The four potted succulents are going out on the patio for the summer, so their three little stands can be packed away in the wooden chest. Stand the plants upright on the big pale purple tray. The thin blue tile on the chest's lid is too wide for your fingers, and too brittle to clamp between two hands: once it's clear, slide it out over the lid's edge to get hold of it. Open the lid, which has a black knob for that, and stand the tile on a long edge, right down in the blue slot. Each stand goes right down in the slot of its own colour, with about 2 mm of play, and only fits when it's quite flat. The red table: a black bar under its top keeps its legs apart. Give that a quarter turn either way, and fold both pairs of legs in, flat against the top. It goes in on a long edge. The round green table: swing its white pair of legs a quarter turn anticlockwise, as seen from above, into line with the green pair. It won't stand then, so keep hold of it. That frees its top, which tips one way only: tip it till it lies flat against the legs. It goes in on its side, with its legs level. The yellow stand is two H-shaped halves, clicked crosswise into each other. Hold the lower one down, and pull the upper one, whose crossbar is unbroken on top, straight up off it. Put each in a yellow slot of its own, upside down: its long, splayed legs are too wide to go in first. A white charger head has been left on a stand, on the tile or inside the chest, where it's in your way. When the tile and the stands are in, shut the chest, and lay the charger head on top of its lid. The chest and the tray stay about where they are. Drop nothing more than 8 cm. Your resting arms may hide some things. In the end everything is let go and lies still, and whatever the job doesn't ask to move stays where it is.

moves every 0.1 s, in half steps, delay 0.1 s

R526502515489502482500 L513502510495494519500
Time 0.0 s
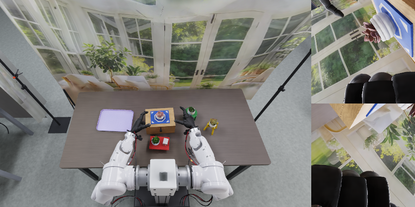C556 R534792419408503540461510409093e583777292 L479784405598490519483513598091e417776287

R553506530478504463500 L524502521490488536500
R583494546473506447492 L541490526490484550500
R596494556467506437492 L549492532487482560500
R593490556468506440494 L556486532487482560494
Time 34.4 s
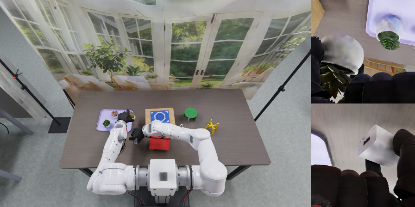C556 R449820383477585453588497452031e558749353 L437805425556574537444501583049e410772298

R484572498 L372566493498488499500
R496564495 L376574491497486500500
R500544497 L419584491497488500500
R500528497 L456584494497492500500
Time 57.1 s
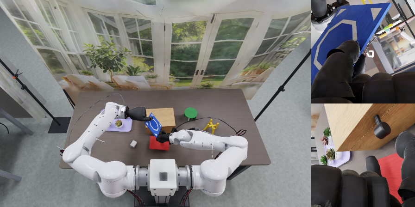C556 R500808392497584554600500505038e604739337 L481744386557581486582445515001e386731325

L499510484545500547500
L498512483545496547500e479448484
L498512483545494547500e481446483
L499518482540492546500
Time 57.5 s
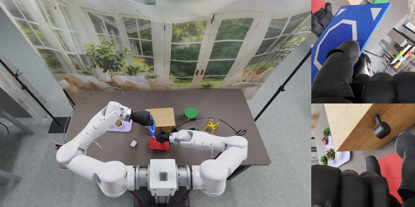C556 R500808392497584554600500505038e604739337 L481747384526595516596473504001e382723323

L502518481537494541500
L502514484527496531500
L501512486520496523500
L502506491510498513500e499482502
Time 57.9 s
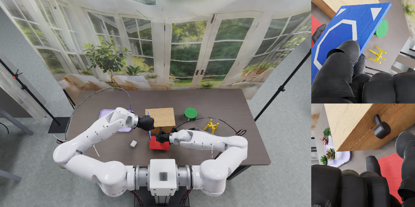C556 R500808392497584554600500505038e604739337 L480750382499592539600498506001e381719322

L503502492e497484500
hold
L497504500
hold
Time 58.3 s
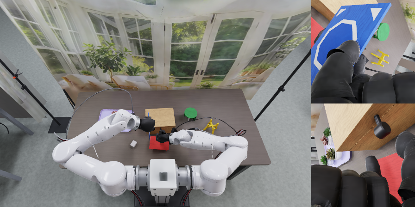C556 R500808392497584554600500505038e604739337 L481751381496591541600501506001e381717323

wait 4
R499514517
R497528533
R501530538
R500524533
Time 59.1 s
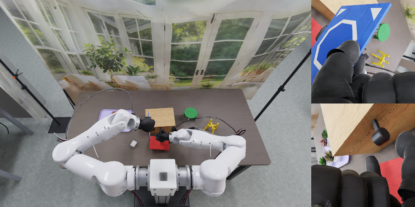C556 R500811396497584554600500505038e602740338 L480751381496591541600501506001e381717323

R500512520501500498467
R501504508501500498467
R500500503500500500490
hold
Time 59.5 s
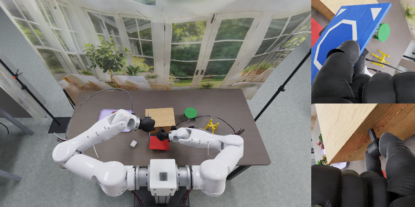C556 R500813399497584554600500505013e600741340 L480751381496591541600501506001e381717323

hold
hold
R501482506
R500464507
R500442513
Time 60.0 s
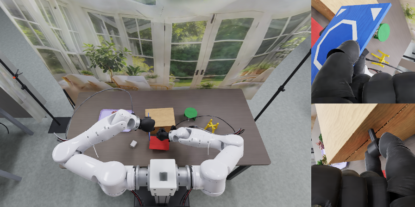C556 R500812399498584553600500505013e601740340 L480751381496591541600501506001e381717323

R499428517
R498414529
R498406539
R497404553
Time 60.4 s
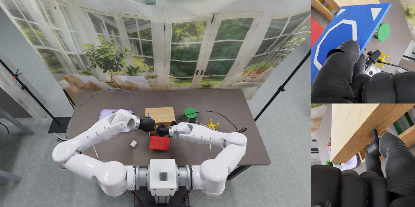C556 R500799402498585552600499505013e602735341 L480751381496591541600501506001e381717323

R497406560
R497414570e487480520
R496420578e479482524
R496430585
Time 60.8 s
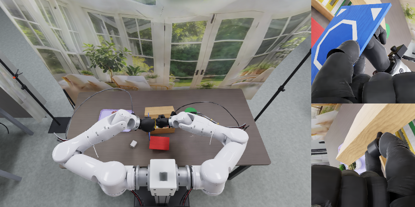C556 R499783412497585553600500506013e601729345 L480751381496591541600501506001e381717323

R496438588
R496450590
R497460593
R497470596
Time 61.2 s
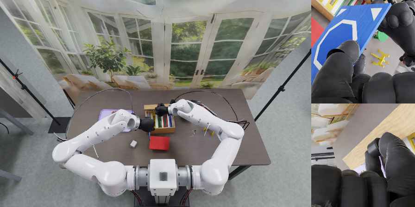C556 R498771429497584554600500506013e594725351 L480751381496591541600501506001e381717323

R497478596
R498490592
R497498586
R498504572
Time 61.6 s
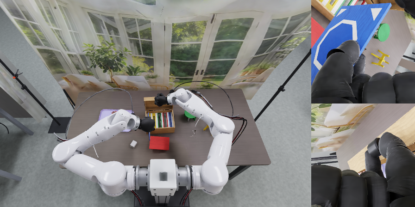C556 R497768447496584554600500506013e582722358 L480751381496591541600501506001e381717323

R498506559
R498508542
R499506532
R501506526
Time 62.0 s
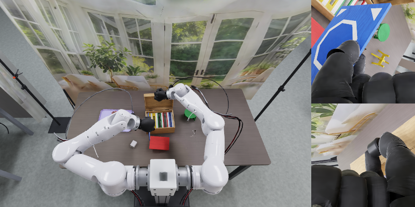C556 R496769457497584554600500505013e570721362 L480751381496591541600501506001e381717323

R501506526
R501504516
R500502507
R500500503501498498530
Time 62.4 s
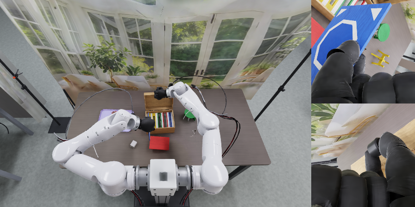C556 R496770461497584554600500505013e564721363 L480751381496591541600501506001e381717323

R500500500501498498530
R500500500500500500516
hold
hold
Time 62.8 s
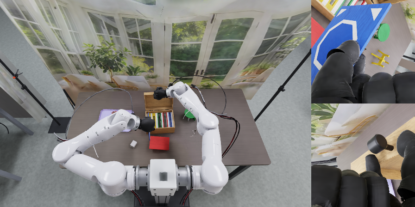C556 R496770461497584554600500506036e564721363 L480751381496591541600501506001e381717323

hold
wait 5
R502474484
R503448467
R508446450481504521500
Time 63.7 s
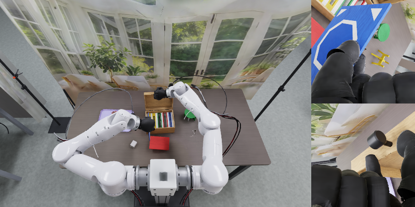C556 R497768459498584553600499505036e568721362 L480751381496591541600501506001e381717323

R514464443460508540500
R526488447448512548500 Le497482498
R524498448446514552500 Le497478498
R524504448444514553500
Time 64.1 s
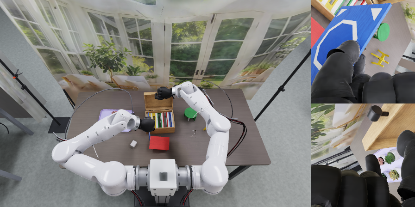C556 R499760448475593528596528494036e579723359 L480751381496591541600501506001e381715322

R524506448444512550500
R526508449444512550500
R524508448444514550500
R526512447442514549500
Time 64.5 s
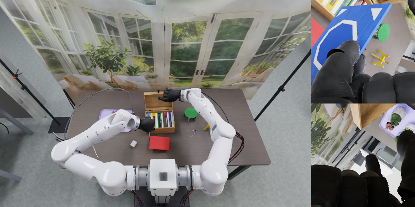C556 R504760438442581496578554469036e587733353 L480751381496591541600502506001e381714322

R525512444442514549500 Le498480496
R524512443442514546500 Le498480496
R523514440440512545500e547532445
R519514439440512545500e546524442
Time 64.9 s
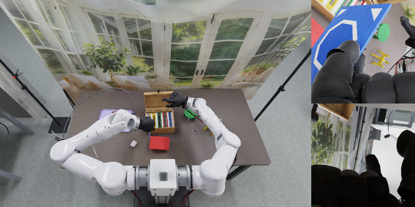C556 R508760428416548475552558437036e595743343 L480751381496591541600502506001e381712322

R519522439438512541500
R517524435437510540500
R517522432437510540500
R515522431434510537500 Le498484496
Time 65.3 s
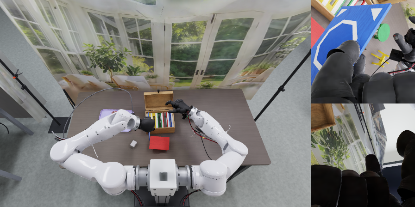C556 R513761417404506472528537412036e604746331 L480751381496591541600502506001e381712322

R513524430432508536500 Le498482496
R512524431433506535496
R511526430432506533500
R509528429430508532500 L522516524
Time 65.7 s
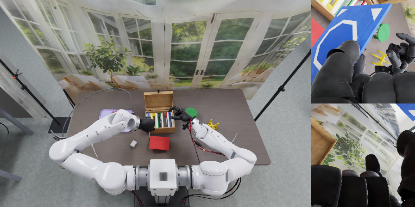C556 R517764406406468486516497401036e612745319 L480751381496591541600502506001e381710323

R507528428431510531500 L544530548
R505530428431512531500 L562548567
R503532430431512531500e522482449 L570556576
R502536428430512529500e519482452 L572562580
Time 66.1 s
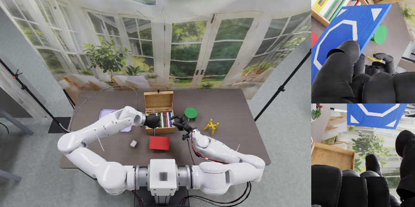C556 R519769394417447516514453413035e618741309 L490757392497591542600501506001e388712334

R502538431430514529500 L572562580e578506579
R498544430431518525500 L572560583e583504573
R492550431430518522500 L570560583
R485560431428520518495 L568558585
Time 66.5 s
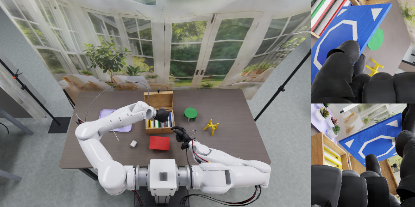C556 R520778381432449553517419444035e621738302 L505768408497591541600500506001e404716350

R483566434427522513495 L570560583
R470582434428524505500 L558558572
R459594438428526498500 L547556561
R449600448440524492500 L520554536
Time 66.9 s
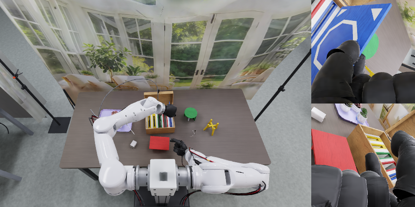C556 R518794370449483584515402489029e619742301 L519779423497591541600500506001e421720359

R444598462453522486500 L505550516
R444600475462520481500e409610511 L496530505
R442596484470516480500e400600512 L499510502
R451578488478512486495
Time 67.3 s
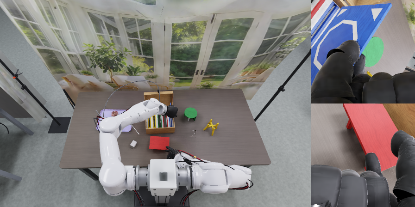C556 R509815363463517591504402520029e605761303 L520788426496592540600501507001e427724360

R462560491483510489495 L499496502
R480530497490506493500 L499496502
R488508499 L499496502
hold
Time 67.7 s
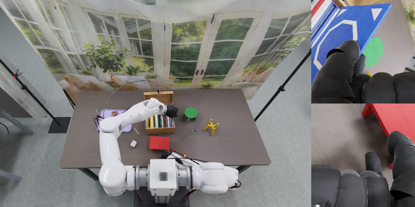C556 R503825361470529591499405530024e594770305 L520787426496591540600501507001e427723360

hold
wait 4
L500502500
L502502501499496502500
L502504501
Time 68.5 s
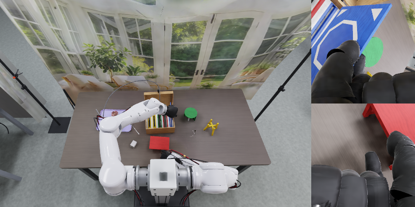C556 R503825361470529591498405530024e594770305 L520787426496591541600502507001e427723360

L503506500
L500514500
L499520502
L499526504496498499500
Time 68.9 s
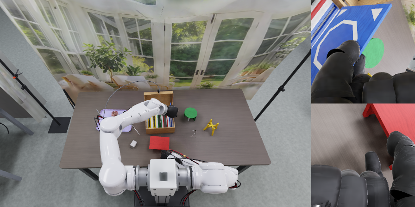C556 R503825361470529591498405530024e594770305 L520789426495591541600502508001e428724360

L500528507490498500500
L498524506492498501500
L498520506494500501500
L499518502
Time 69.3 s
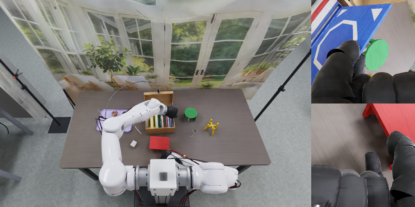C556 R503825361470529591498405530024e594770305 L521793427496593537600502508001e431725360

L498518503
L497516500
L500514500
L500510503
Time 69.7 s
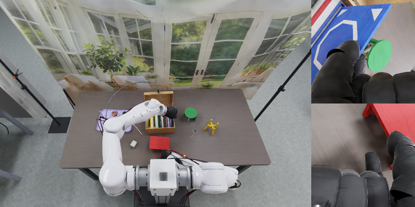C556 R503825361470529591498405530024e594770305 L520796427496593536600502507001e432726360

L500508507
L499508502502498501500
L500510497504498501500
L499512494507498500500
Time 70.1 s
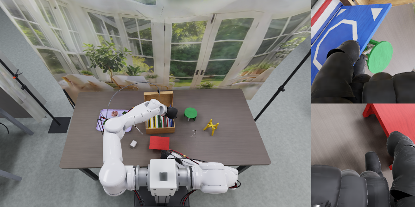C556 R503825361470529591498405530024e594770305 L521797428495593537600502508001e433727360

L498514493507500500500
L496510495
L496506499
L496502502
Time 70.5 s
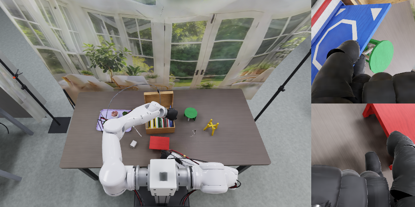C556 R503825361470529591498405530024e594770305 L521798427496591540600502507001e431728360

L496502502
L496502502
L496502502
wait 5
L501522498
L501542496501500498500
L500550493501502498500
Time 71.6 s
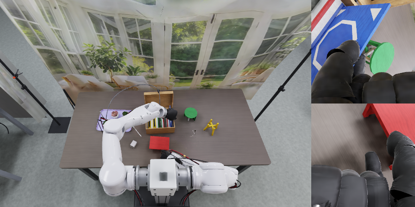C556 R503825361470529591498405530024e594770305 L520801427495591541600501508001e431729360

L502548494501504498500
L504536495
L504528495
L504512498500500500514
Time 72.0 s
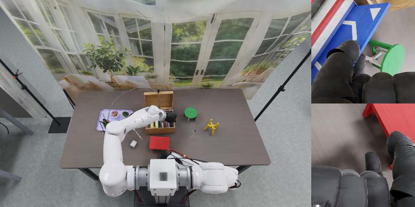C556 R503825361470529591498405530024e594770305 L520809427496591542600501507001e433733359

L504504498500500500514
L505500496500500500510
L505500496
L505498496
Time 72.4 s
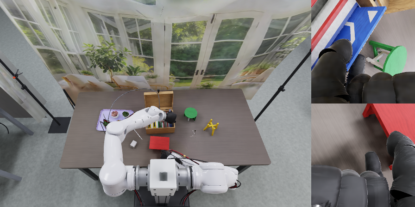C556 R503825361470529591498405530024e594770305 L520810427496591542600501508011e433733359

L504498498
L504498498
hold
hold
hold
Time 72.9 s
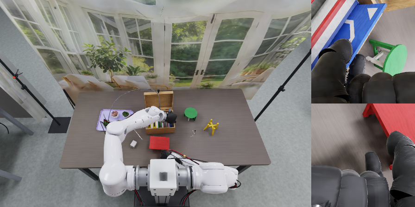C556 R503825361470529591498405530024e593770305 L520810426496591542600501507011e434733359

hold
R503506522513508500500
R504510544526516499500
R502512540523516500500
R501508531517514501500
R501502516510508500500
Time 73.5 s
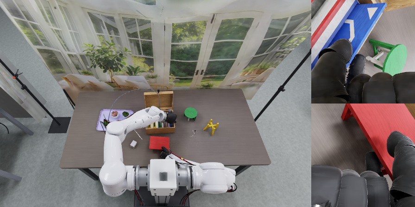C556 R504826369480515597500401515024e591772305 L520810426496591542600501507011e434733359

hold
R500502497500500500477
R500502500500500500477
hold
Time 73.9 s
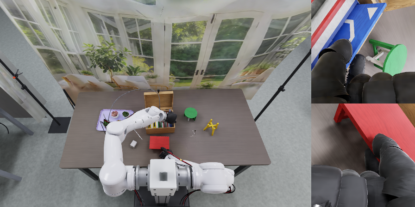C556 R504826371482512598501401512003e589773305 L520810426496591542600501507011e434733359

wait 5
R507476498
R514450498
R516436502
R520438507e520490490
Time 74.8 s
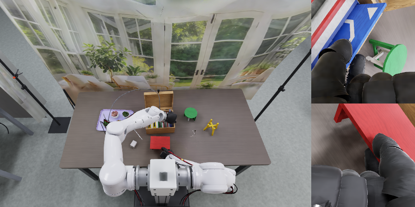C556 R505821369482513597500401513003e591772304 L520810426496591542600501507011e434733359

R512462507e511496488
R505484504
R500496500
R499494502
